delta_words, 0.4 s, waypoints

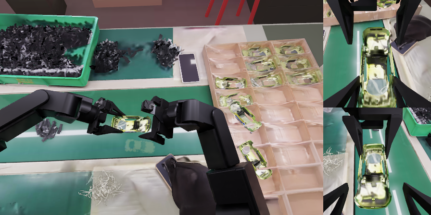R -54 592 224, -80 60 9, 10 -1 99, 88. L -131 606 228, 80 59 -7, -10 1 -100, 52. Camera 748, 0 91 42, 100 0 0

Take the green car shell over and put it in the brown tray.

R left 16 down 8 near 4 tipleft 1 open 1 L right 0 tipaway 0 close 41
